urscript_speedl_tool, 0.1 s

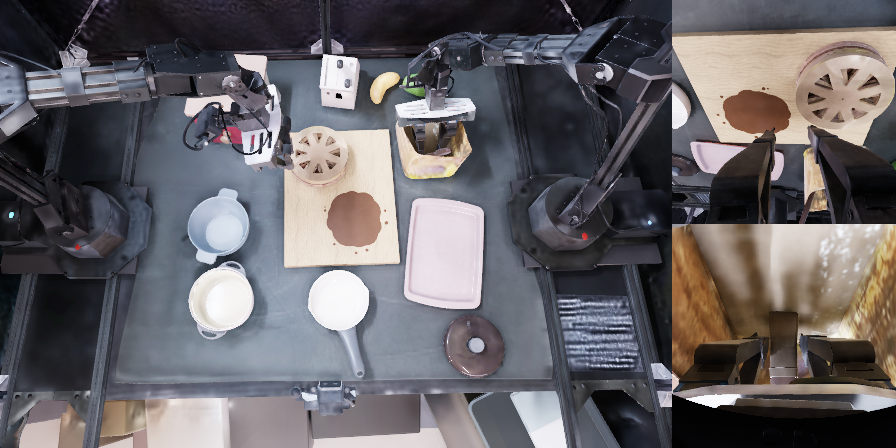R 194 836 434, 4 90 -44, 100 0 10, 25. L -89 718 365, 25 96 -11, -2 11 99, 25. Camera 874, 0 95 32, 100 1 0

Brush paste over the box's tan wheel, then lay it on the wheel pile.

speedl(in_tool([0.000, 0.000, 0.000, 0.00, 0.00, 0.00]), a=5) # right
rq_move(108) # right
speedl(in_tool([0.000, 0.000, 0.000, 0.00, 0.00, 0.00]), a=5) # left
rq_move(148) # left
